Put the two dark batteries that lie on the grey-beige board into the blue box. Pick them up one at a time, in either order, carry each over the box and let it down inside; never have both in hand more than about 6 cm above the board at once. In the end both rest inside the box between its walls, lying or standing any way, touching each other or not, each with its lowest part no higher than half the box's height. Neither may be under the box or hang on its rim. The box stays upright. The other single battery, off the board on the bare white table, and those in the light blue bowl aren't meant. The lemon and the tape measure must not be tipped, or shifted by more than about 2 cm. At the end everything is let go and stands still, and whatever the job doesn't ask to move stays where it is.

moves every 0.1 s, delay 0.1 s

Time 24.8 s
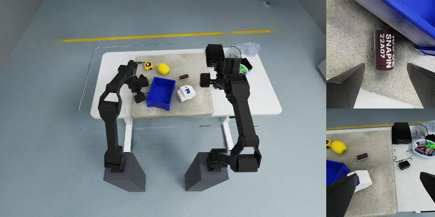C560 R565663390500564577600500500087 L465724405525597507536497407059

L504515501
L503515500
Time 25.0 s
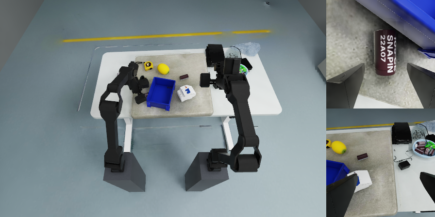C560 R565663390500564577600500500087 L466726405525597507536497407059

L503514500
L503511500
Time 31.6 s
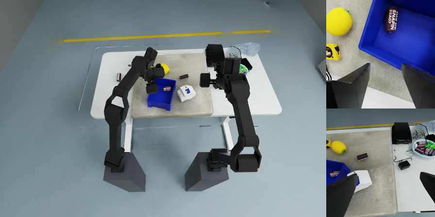C560 R565663390500564577600500500087 L483695412514592536519533407043

L455466479500491500500
L456466479500491500500
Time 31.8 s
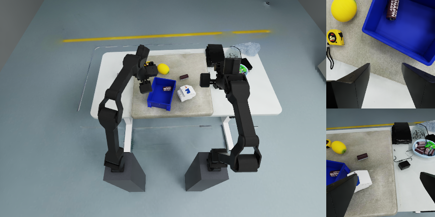C560 R565663390500564577600500500087 L474688407512592536525533409043

L459469480500492500500
L463471482500494500500
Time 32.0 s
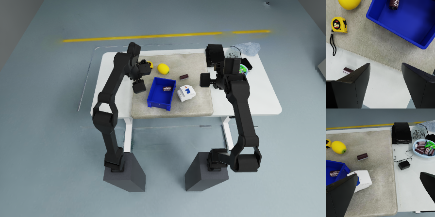C560 R565663390500564577600500500087 L465681403509592537530533411043

L479483490500497500500
L494495497
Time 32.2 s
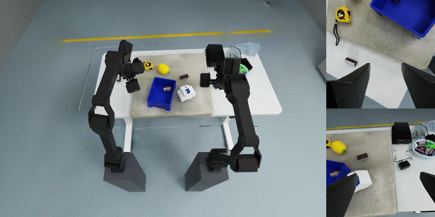C560 R565663390500564577600500500087 L457675399507592538534533412043

hold
hold
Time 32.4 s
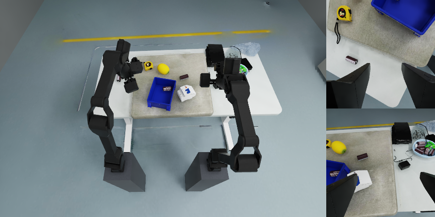C560 R565663390500564577600500500087 L458675399508592538534533412043

hold
hold
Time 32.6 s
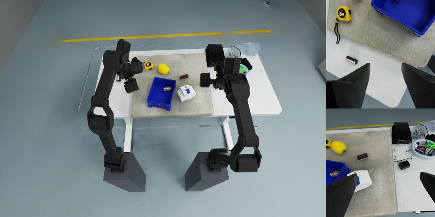C560 R565663391500564577600500500087 L458675399508592538533533412043

R499501502
R498502509498498500500
R495505518496496499500
R493509527495495499500
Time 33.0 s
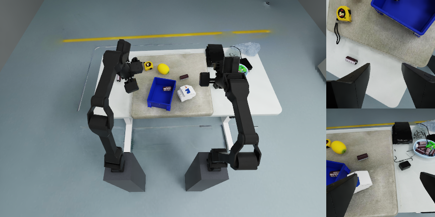C560 R565663393499565576600500501087 L458675399508592538533533412043

R491513534494493499500
R489518540493492499500
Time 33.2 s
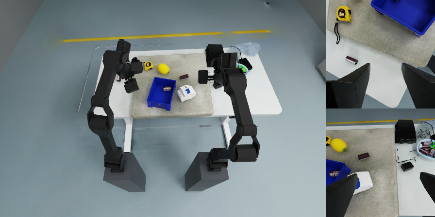C560 R563665399497568573600499505087 L458675399508592538533533412043

R487526545491490499500
R485533548491490499500
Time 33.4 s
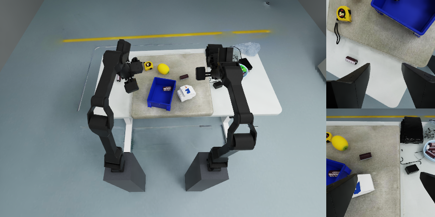C560 R561670407493572569599499511087 L458675399508592538533533412043

R483539548491489500500
R483544547490489500500
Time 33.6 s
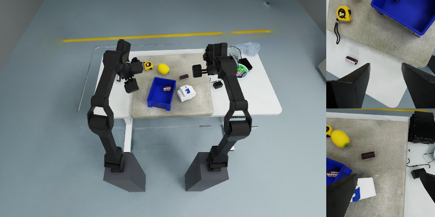C560 R557677416489577563598499518087 L458675399508592538533533412043

R483548544491489500500
R483553539491490500500
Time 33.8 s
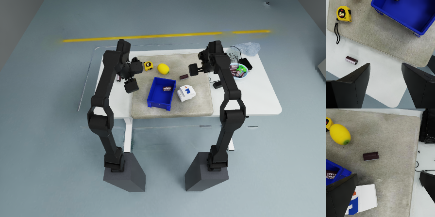C560 R553689428483582555596501527087 L458675399508592538533533412043

R483554534492490501500
R485551529493491501500
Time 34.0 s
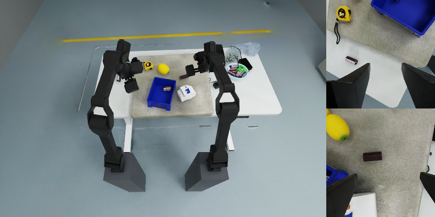C560 R550698433480584550595503532087 L458675399508592538533533412043

R487547522494492501500
R489539516495494501500
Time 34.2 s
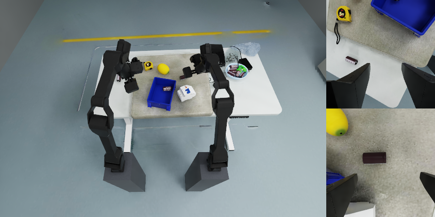C560 R547711439476587544592506538087 L458675399508592538533533412043

R492531511496496500500
R495518506498497500500
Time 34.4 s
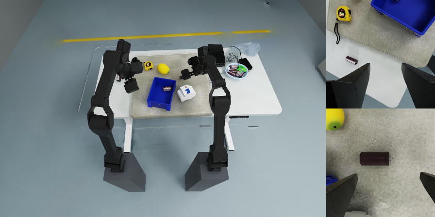C560 R545718441475588540591508541087 L458675399508592538533533412043

R498507503
hold
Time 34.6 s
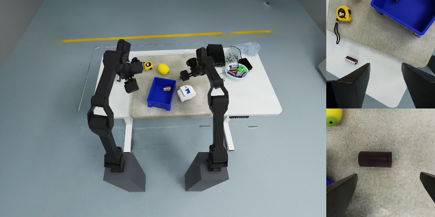C560 R545719441474588539590508542087 L458675399508592538533533412043

hold
hold
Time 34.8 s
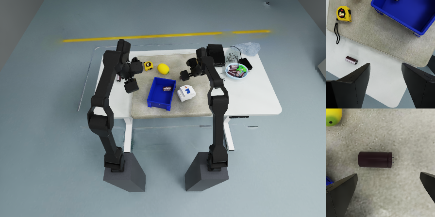C560 R545720441474588539590508542087 L458675399508592538533533412043

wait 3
R499488500501500500500
R499477500503500500500
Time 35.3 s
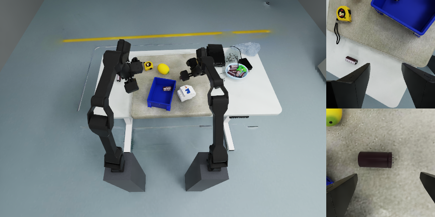C560 R545719441474588539590508542087 L458675399508592538533533412043

R500470496503500501500
R502472492503501502500
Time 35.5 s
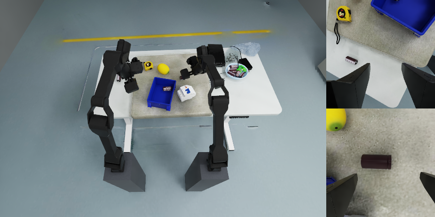C560 R545712441474587542590507543087 L458675399508592538533533412043

R500483494
R500495497
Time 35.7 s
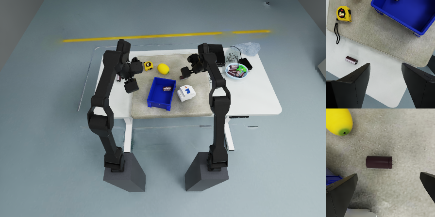C560 R545709440473586543590507543087 L458675399508592538533533412043

hold
hold
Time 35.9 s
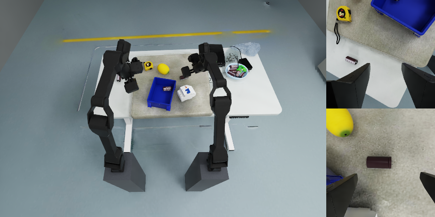C560 R545708440473586543590508542087 L458675399508592538533533412043

hold
hold
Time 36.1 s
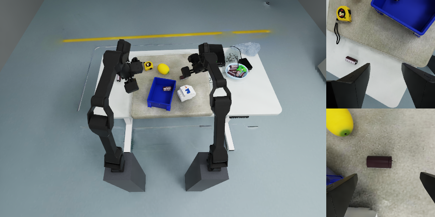C560 R545708440473586543590508542087 L458675399508592538533533412043

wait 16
R501494496
R503485485502500501500
R503476476504500501500
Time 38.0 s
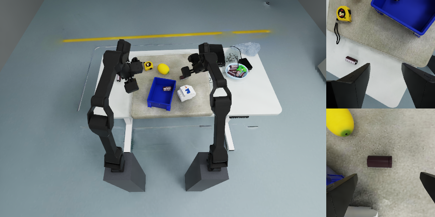C560 R545706437472586543590508542087 L458675399508592538533533412043

R503480479503500501500
R502491490
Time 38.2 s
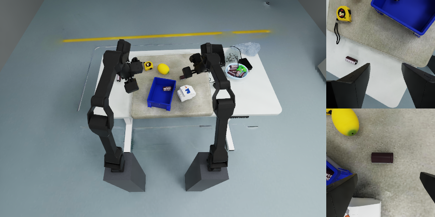C560 R546702434472584546590508542087 L458675399508592538533533412043

R500498497
hold
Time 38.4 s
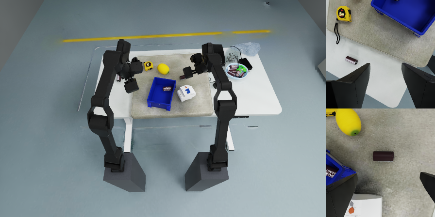C560 R546701432471584546590508542087 L458675399508592538533533412043

hold
hold
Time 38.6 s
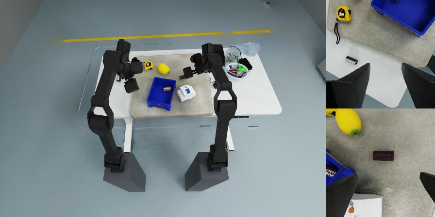C560 R546700432471584546590508542087 L458675399508592538533533412043

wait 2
R499505503500500500492
R496511506499499500492
R497508505
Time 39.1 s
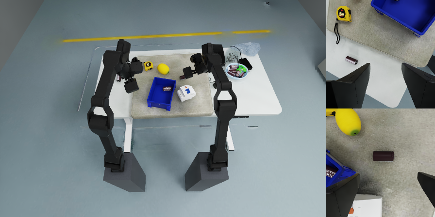C560 R546701433471584546590508542078 L458675399508592538533533412043

R497507505
R496509506499500501500
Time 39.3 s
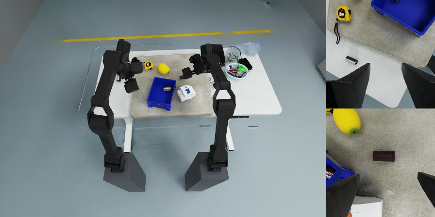C560 R545703434471585545590508543079 L458675399508592538533533412043

R497507505
R497508505
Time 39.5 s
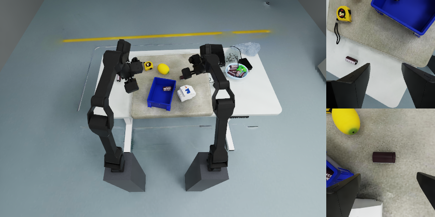C560 R544705435471585544590509543077 L458675399508592538533533412043

R497509507499500500500
R497508506
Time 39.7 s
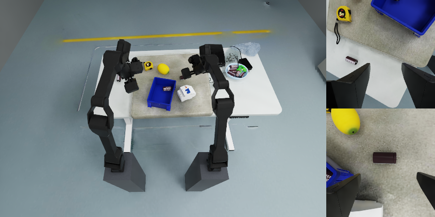C560 R544707436470585544590509543077 L458675399508592538533533412043

R498508505499500500500
R496509507499499500500
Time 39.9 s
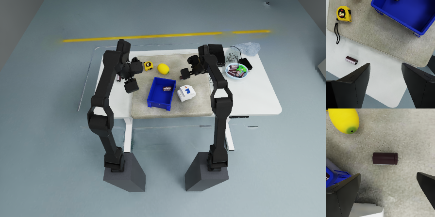C560 R543709437470585543590510543077 L458675399508592538533533412043

R497507505
R498507505
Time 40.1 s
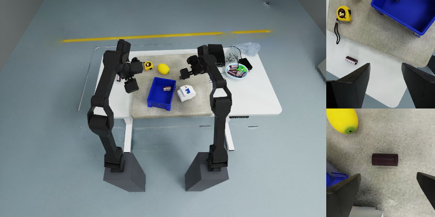C560 R542710438470586542590510543077 L458675399508592538533533412043

R497510506499500500500
R498508505
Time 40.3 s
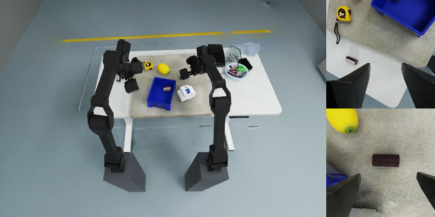C560 R542712439470586542589510544077 L458675399508592538533533412043

R497508504
R496510506
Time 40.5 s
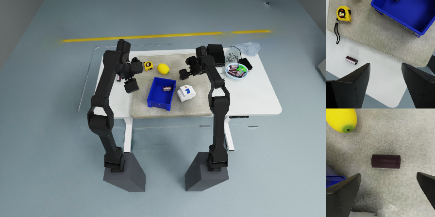C560 R541714439470586541589510544077 L458675399508592538533533412043

R498508505
R497508504
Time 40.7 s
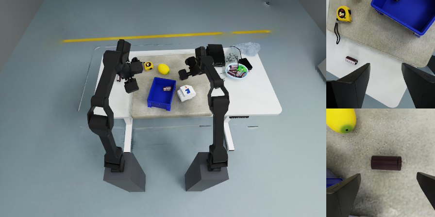C560 R540716440470586541589511544077 L458675399508592538533533412043

R497510506
R498508505
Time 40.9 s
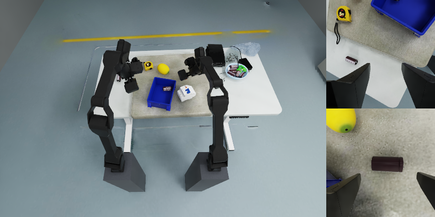C560 R540717441470586541589511544077 L458675399508592538533533412043

R497508505
R497510507
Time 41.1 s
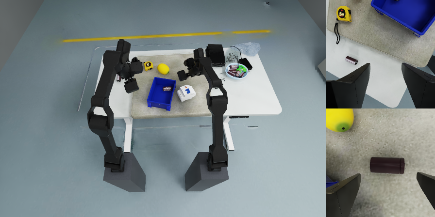C560 R539719442470586541589511544077 L458675399508592538533533412043

R498509504
R498508504
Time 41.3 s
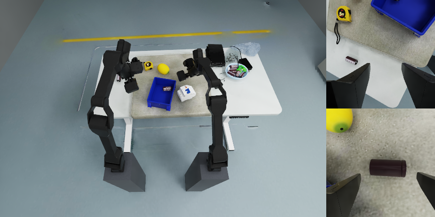C560 R538722443470586541589511544077 L458675399508592538533533412043

R497510506
R497508505
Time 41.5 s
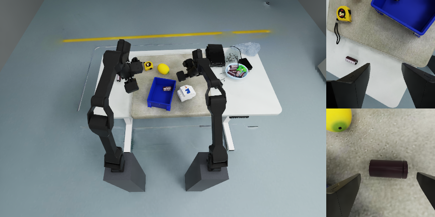C560 R538723443470586541589511544077 L458675399508592538533533412043

R497508504
R496508506
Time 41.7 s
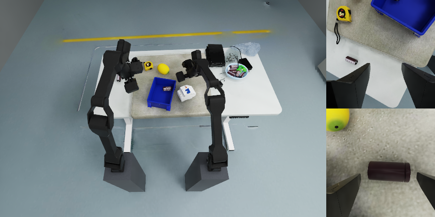C560 R537724444470586541589511544077 L458675399508592538533533412043

R497510506
R497509504
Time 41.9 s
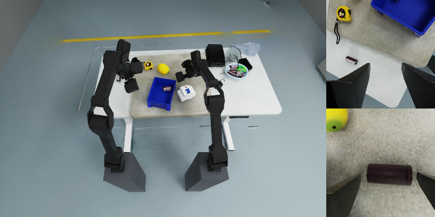C560 R536726445470586541589511544077 L458675399508592538533533412043

R499504503500500500469
R500501501500500500469
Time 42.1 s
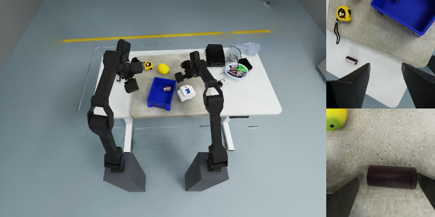C560 R536728446470586541589511544071 L458675399508592538533533412043

R500500500500500500483
R500501500500500500490
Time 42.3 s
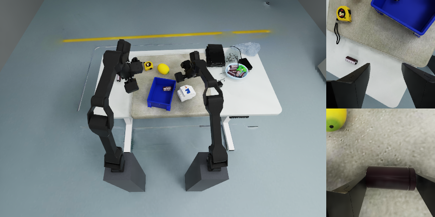C560 R536728446470586541589511544058 L458675399508592538533533412043

R500500500500500500490
R501500500500500500490
R500483500502500500490
R500464500505500500490
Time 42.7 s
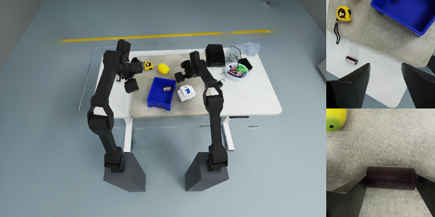C560 R536727446470586541589511544058 L458675399508592538533533412043

R490452491506495497490
R480450481506490493490
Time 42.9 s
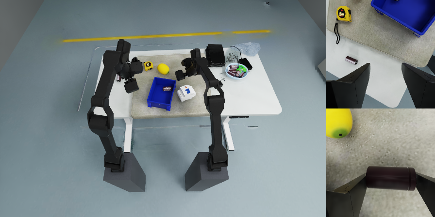C560 R536720446470585544589509545058 L458675399508592538533533412043

R475460476503488490490
R475467476502488490490
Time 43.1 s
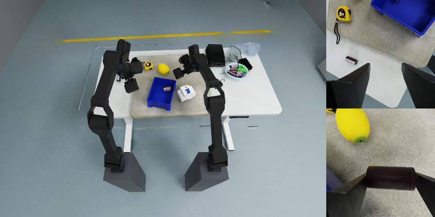C560 R531710442471585544585503552058 L458675399508592538533533412043

R486482486501493494490
R496492495501498498490
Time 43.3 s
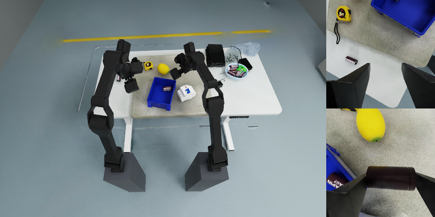C560 R526705437473586542581497559058 L458675399508592538533533412043

hold
hold
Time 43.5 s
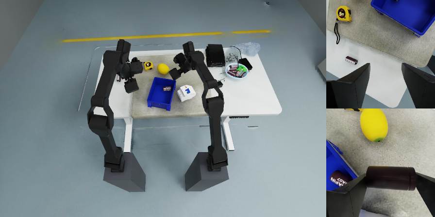C560 R526704437473587542580496559058 L458675399508592538533533412043

hold
hold
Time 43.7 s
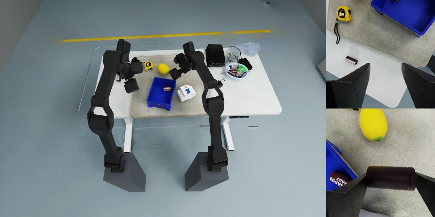C560 R527704437473587543581496559058 L458675399508592538533533412043

R489500493498499499490
R463502472494495495490
R437504446489491491490
